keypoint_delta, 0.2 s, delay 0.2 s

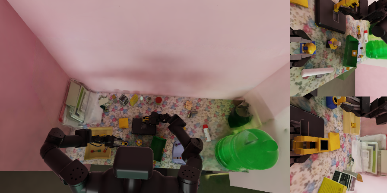R 1 1341 373, -86 51 6, 6 -1 100, 24. L -175 1336 192, 83 55 -5, -7 0 -100, 26. Camera 1399, 0 92 40, 100 -1 0

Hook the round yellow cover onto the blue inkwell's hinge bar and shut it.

R500500500501500524499500476 L508489499487520528483520476
